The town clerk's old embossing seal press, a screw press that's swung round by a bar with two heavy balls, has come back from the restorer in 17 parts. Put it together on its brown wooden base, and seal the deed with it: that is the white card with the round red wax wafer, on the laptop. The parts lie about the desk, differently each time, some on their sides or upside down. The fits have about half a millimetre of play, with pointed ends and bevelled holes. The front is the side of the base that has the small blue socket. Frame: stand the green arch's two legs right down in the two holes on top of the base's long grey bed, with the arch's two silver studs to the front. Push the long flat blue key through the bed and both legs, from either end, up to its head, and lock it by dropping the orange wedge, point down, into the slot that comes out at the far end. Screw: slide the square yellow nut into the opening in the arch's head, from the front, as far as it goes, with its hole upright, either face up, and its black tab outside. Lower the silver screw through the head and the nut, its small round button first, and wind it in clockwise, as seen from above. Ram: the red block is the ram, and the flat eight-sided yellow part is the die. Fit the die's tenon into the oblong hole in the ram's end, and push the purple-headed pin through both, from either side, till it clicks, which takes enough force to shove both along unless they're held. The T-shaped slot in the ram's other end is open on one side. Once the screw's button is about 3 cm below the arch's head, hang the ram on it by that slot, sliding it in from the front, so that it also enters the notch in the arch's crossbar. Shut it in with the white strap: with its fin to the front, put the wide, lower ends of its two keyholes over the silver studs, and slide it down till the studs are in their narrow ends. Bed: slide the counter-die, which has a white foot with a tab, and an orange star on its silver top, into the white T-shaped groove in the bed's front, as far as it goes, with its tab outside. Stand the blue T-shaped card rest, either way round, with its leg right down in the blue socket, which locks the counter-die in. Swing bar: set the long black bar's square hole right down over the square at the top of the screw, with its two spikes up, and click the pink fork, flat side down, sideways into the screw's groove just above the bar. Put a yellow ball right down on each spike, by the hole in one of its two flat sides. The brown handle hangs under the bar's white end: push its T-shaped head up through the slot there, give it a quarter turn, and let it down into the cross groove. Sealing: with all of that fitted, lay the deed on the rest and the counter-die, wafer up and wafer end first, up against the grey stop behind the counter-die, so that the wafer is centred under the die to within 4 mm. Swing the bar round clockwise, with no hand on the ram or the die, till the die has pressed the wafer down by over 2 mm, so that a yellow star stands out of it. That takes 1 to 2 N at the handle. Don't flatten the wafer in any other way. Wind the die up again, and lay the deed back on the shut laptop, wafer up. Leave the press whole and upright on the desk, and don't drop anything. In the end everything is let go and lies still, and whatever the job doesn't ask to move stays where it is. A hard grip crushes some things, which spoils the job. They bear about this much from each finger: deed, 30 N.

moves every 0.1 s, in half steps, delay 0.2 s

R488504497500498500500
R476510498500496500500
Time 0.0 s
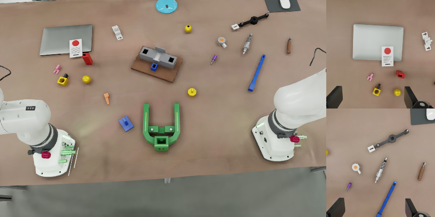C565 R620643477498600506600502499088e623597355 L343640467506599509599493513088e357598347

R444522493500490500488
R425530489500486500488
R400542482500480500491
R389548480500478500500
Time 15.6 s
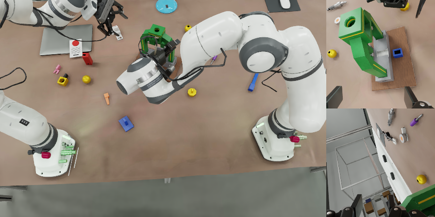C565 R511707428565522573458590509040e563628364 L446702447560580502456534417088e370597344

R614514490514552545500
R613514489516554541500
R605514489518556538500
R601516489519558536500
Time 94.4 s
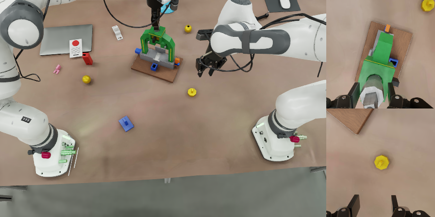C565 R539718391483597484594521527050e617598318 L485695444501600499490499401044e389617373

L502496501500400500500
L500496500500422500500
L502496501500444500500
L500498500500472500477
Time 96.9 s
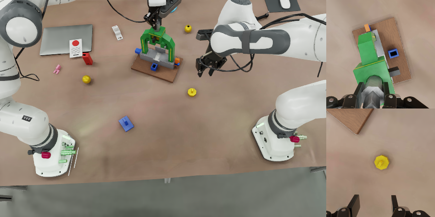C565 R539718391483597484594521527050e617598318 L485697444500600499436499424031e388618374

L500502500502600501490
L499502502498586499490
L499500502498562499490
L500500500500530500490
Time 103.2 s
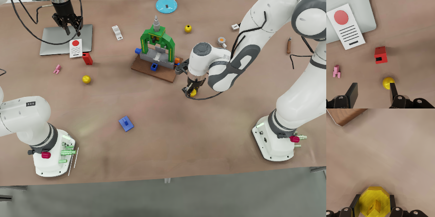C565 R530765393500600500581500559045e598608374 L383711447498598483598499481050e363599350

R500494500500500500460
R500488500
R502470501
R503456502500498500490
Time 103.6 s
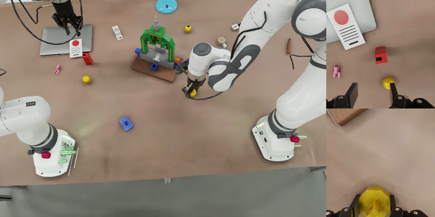C565 R530765393500600500581500559045e599607374 L383711447498598483598499481050e363599350

R508450507500488500490
R512452511500480500490
R515478518498478499490
R517500519498474499490
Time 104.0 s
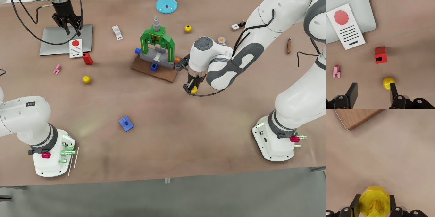C565 R530757395500600500577500564045e602604368 L383711447498598483598499481050e363599350

R509520512499482502490
R503520511501492503490
R501518503
R499512502500496500490
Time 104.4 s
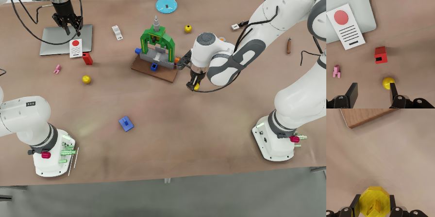C565 R533757398500600500567500574045e604603369 L383711447498598483598499481050e363599350

R500508504
R500512504
R499514502
R497512501
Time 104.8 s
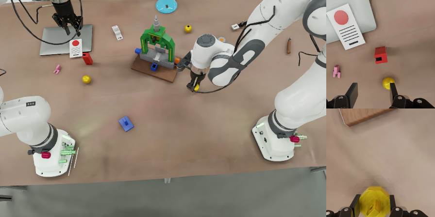C565 R533760398500600500565500576045e603605372 L383711447498598483598499481050e363599350

R499504502
hold
hold
hold
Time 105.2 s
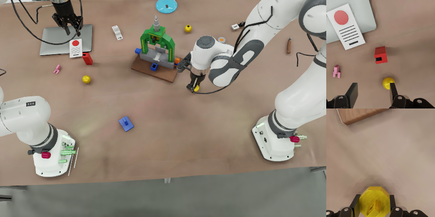C565 R533762398500600499565500576045e602606374 L383711447498598483598499481050e363599350

R498502499
R500506500
R500512500
R499516502
R497514501
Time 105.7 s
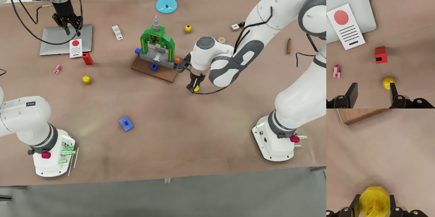C565 R533763398500600500565500576045e602607374 L383711447498598483598499481050e363599350

R497510501
R497508501
R499506502
hold
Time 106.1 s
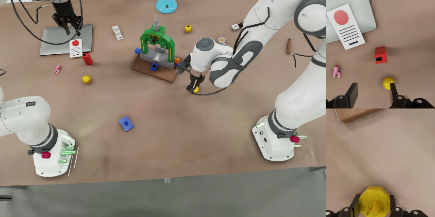C565 R533765398500600500565500576045e601608376 L383711447498598483598499481050e363599350

hold
hold
R500502500500500500514
R500500500500500500510
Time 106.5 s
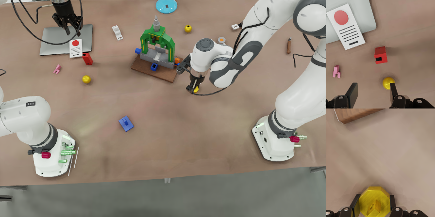C565 R533765398500600500565500576045e601608377 L383711447498598483598499481050e363599350

R500494500500500500510 L503510499503498499500
R500486500 L503520499505496499500
R500468500 L504546493512488500506
R503456499 L505562491515482502506
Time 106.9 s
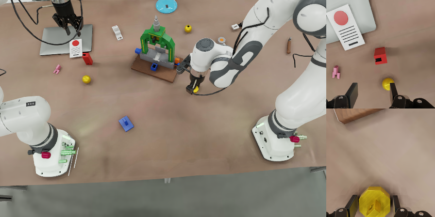C565 R533765399500600500565500576055e601608376 L383713447499599484598498482050e363599350

R507440504 L509578489518482501500
R510432506499502497500 L508582491518484501500
R520420525496506495500 L505570496513488501500
R525414537494508494500 L504560498507492500500
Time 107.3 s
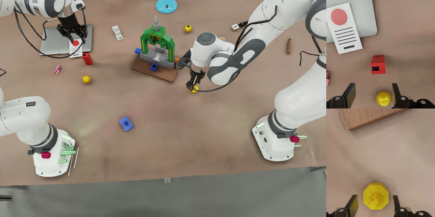C565 R533755400500600500566500575055e604603368 L384726445500600495600500494056e363598349

R534410561492512493500 L502534504
R541410572491514492500 L501520503
R550418586489516491500 L501506503
R556426592489518491500
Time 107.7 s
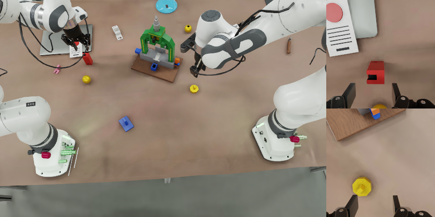C565 R539737410504600497572499570055e607598352 L385736444500600499600500499056e362600353

R562442596490518490500
R563452594490518490500
R558470584492516491500
R551480571492514491500
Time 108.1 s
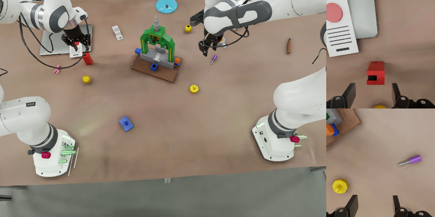C565 R551723431509599490581499559055e610598355 L385737444500600499600500499056e362600353

R533492542495510493500
R521496528496506495500
R508498509
hold
